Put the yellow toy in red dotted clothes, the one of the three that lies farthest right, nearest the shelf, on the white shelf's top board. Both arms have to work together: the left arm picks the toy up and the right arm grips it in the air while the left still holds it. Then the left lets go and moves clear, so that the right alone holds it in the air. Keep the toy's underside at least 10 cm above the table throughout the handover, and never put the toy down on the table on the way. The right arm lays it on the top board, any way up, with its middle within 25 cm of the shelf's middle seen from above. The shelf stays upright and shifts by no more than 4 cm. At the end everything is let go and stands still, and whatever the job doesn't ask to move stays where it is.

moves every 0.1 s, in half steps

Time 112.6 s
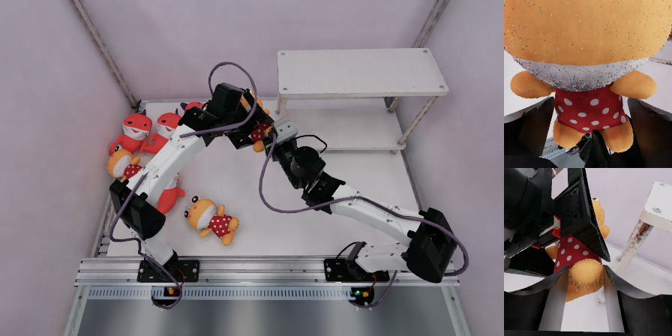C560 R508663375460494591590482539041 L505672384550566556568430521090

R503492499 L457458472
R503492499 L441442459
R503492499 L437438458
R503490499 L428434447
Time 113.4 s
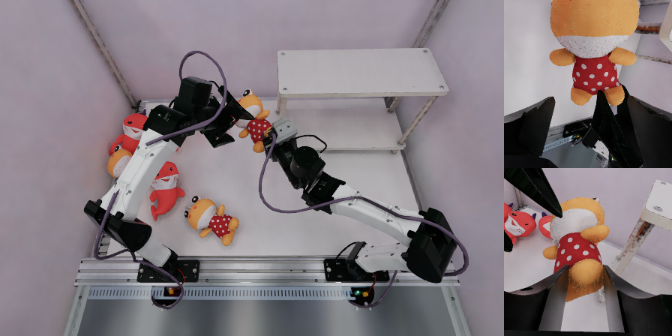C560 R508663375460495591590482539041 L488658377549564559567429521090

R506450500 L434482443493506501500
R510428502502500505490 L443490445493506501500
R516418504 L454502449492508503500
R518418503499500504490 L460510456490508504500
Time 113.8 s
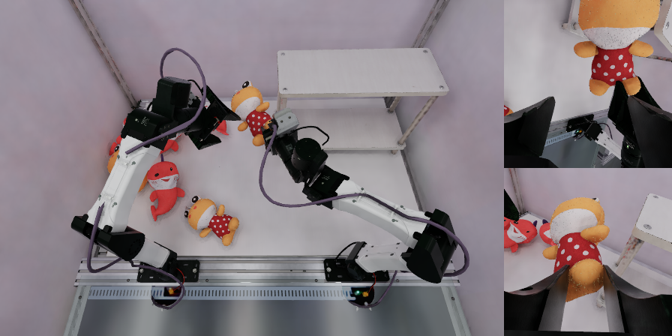C560 R508654376460493591591483538041 L479654373550562560566428520090

R524410505498500506490 L464514460490508503500
R528418505494498504490 L473516461490508503500
R530420506492498503490 L478516463490508503500
R537420510492498503490 L485518468490506503500
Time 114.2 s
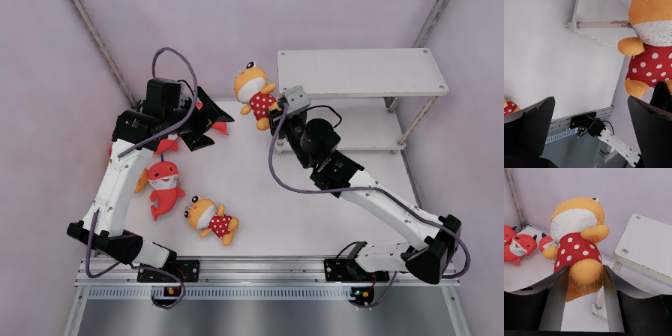C560 R512638377461491592592487538041 L476653371550563560567428519090

R536428512490496503490 L490520472490506503500
R536440517489496500490 L493520474490506503500
R540450523487496499490 L493520475491504501500
R543460526487494499490 L493520475491504501500
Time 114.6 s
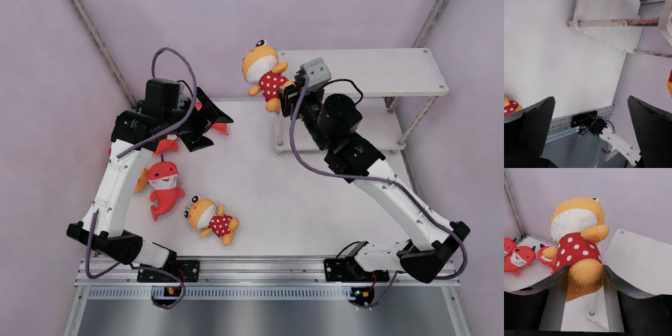C560 R520624381462491592592490537041 L475653370550563559567429519090

R547464528487494501490 L493518475491504501500
R553470530487492501490 L494516478491504501500
R556474531488492504490 L494516478493504501500
R556478531488490504490 L494516478493504501500
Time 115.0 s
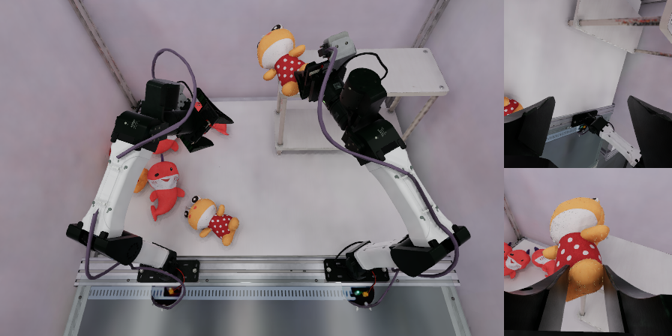C560 R531617387464493593593494536041 L475653370550563559567429519090

R560488533488490504490 L494516478493504501500
R560494533488488504490 L494516478493504501500
R561498531490488504490 L494516478493504501500
R562504534491488505490 L495514481493504501500
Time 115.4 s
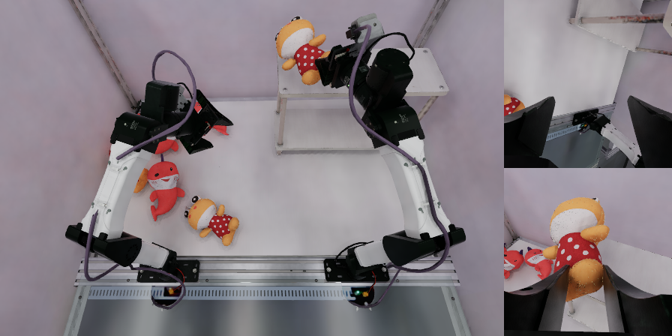C560 R542614393464496593593497536041 L475654369550564558568429520090

R560504533491488505490 L496508488494502500500
R560504533493488506490 L499506493
R562506534495490507490 L501506498
R562510534495490507490 L501506498
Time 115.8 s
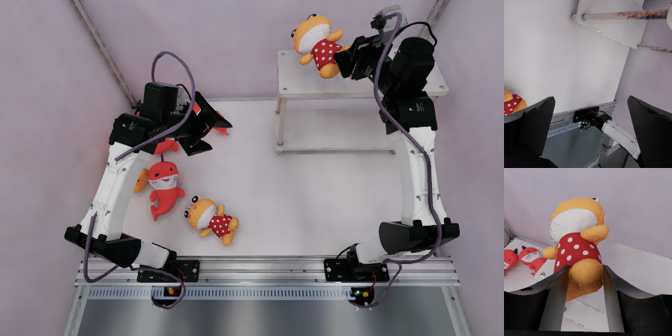C560 R555616399464499593593501536041 L475655367551565557568429520090

R562510534495490507490 L501506498
R562512534497490507490 L501504498
R562516534500490506490 L500506500
R559520530501490507490 L500504500
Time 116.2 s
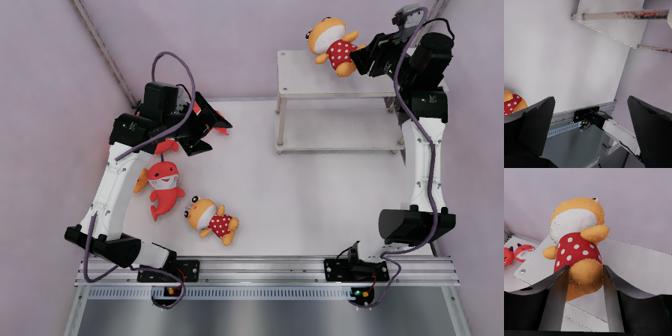C560 R567620405463503593593507537041 L475655367551565556568429520090

R553528530505490504490
R543538528503492503490
R533548526501492503490 L500504500
R522538522501494503490 L501504498
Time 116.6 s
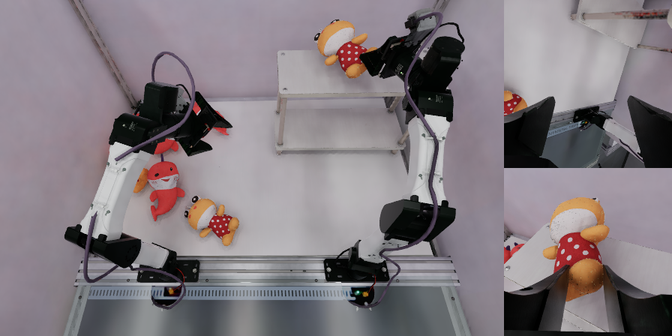C560 R576625409461502592592509538041 L475655367551565556568429520090

R517534517
R512530513
R511530511
R512528507
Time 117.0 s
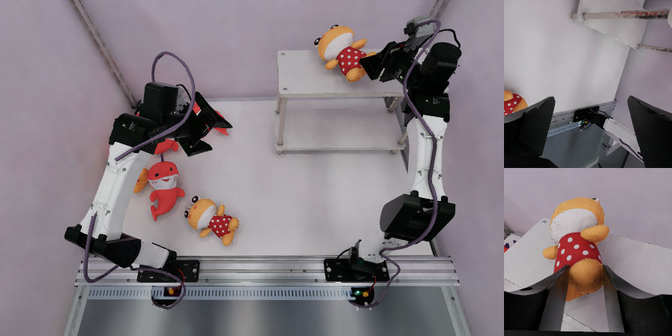C560 R578631411460502592591510540041 L475655367551565556568429520090

R511520504
R510510502
R507508499
R505510498
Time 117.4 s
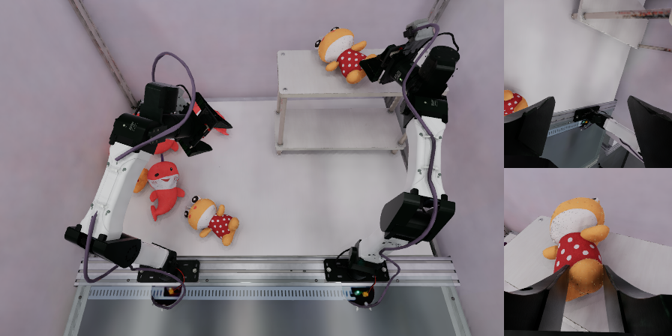C560 R579633412460502591591510540041 L474655367551565556568430521090

R505518498
R506514496
R505502493
R506500491
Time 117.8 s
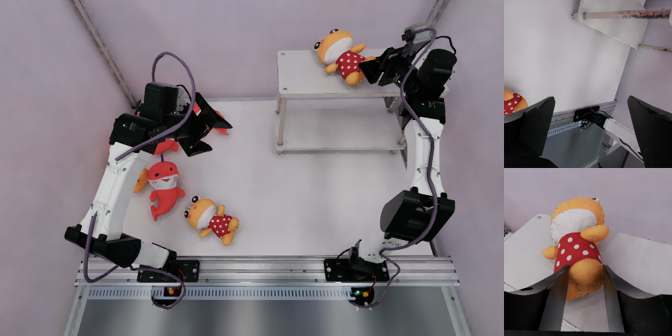C560 R579635413459501591591510541041 L474655367551565556568430521090

R504500491
R504500491
R504500491
R504500491
R504500491
R504500491
R504500491
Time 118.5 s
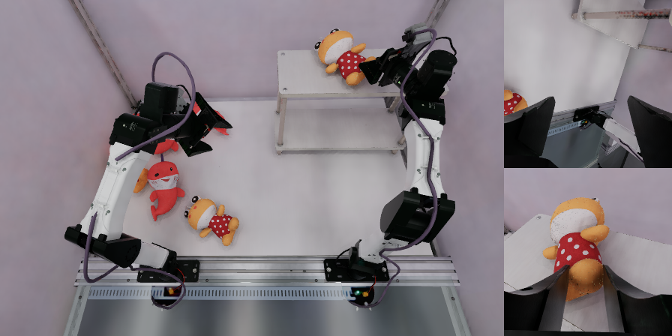C560 R579635413459501591591509540041 L474655367551565556568429521090

R503500493
hold
hold
hold
R500500500500500500540
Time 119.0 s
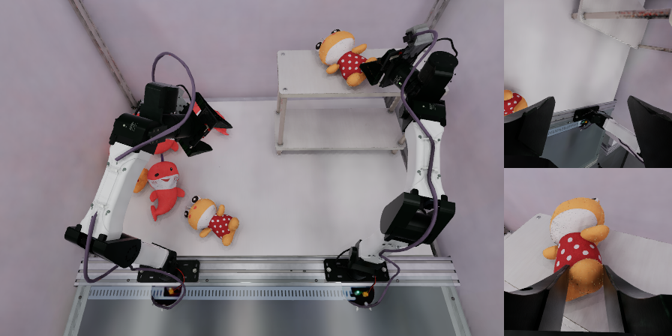C560 R579635412460501592591509540041 L475655367551565556568429521090

R500500500500500500540
R500500500500500500540
R498500499500500500507
hold
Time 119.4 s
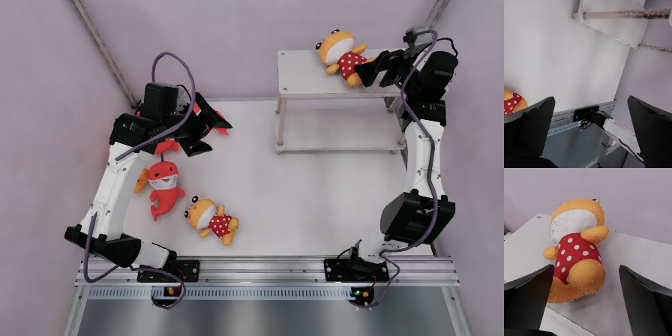C560 R579635412460500592591509540081 L475655367551565556568429521090

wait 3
R507488488
R512474475
R521448453
R526424435
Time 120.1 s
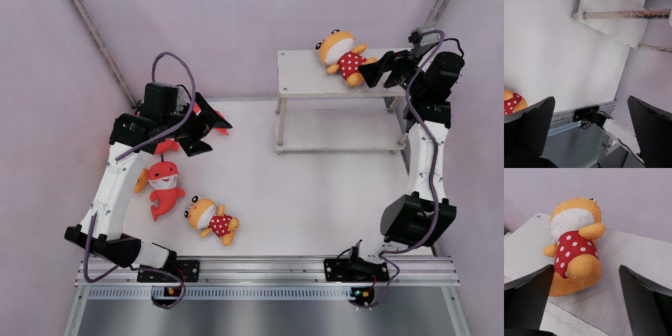C560 R582632409461500592592509539081 L475655367551565556568429521090

R521412431
R515418435
R505448450495494502500
R503474467490494504500
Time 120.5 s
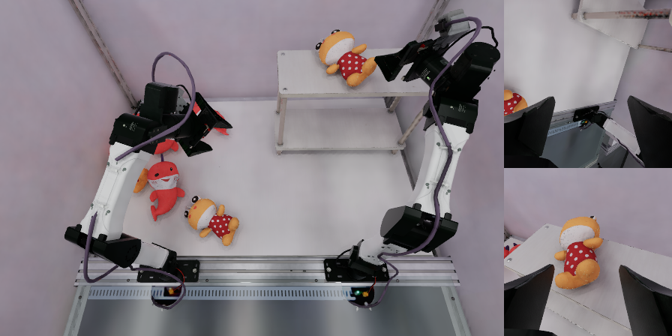C560 R586618400461496592592505540081 L475655367551565556568429521090

R500498483487496506500
R499508493488496504500
R499512502490498504500
R500512504492498503500
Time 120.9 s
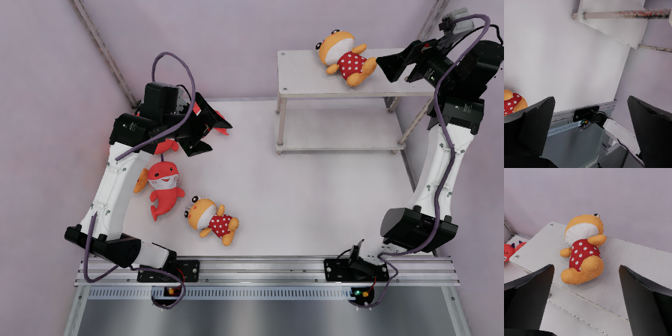C560 R586617398460498591591507540081 L475655367551565556568429521090

R502508505495500502500
R502506505
R504506506
R502506505495500502500
R502506505
R504506506
R504506506
R502506505
R504506506
R502506505
R502506505
R504506506
R504506506
R502506505
R504506506
R504506506
R502506505
R502506505
R502506505
R504506506
R502506505
R502506505
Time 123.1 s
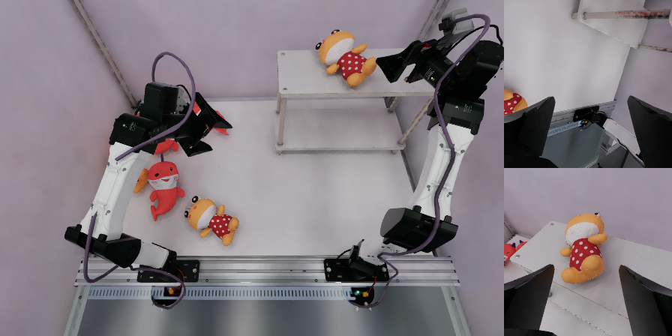C560 R586618398459499591591508541081 L475655367551565556568429521090

R504506506
R504504506
R504504506
R504504506
R504504506
R503504508
R504504506
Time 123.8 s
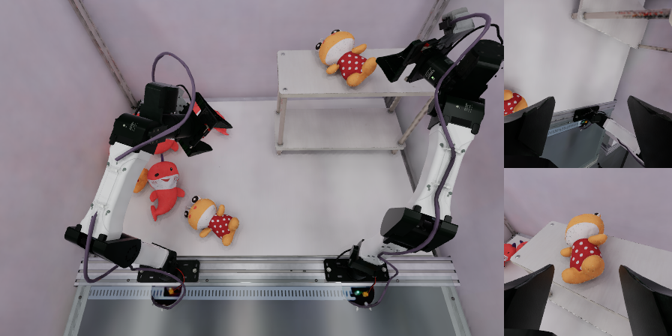C560 R586617398459499591591508541081 L475655367551565556568429521090

R504506506
R502508505
R502506505
R502506505
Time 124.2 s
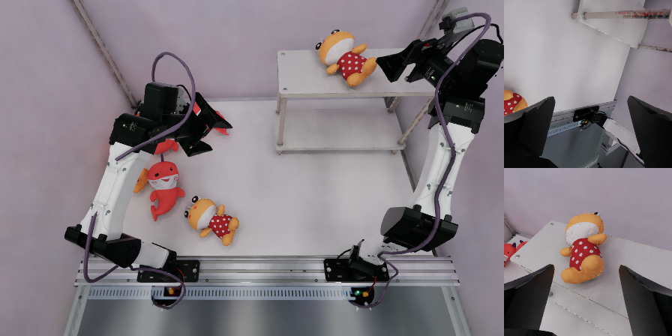C560 R586618398459500591591509540081 L475655367551565556568429521090

done
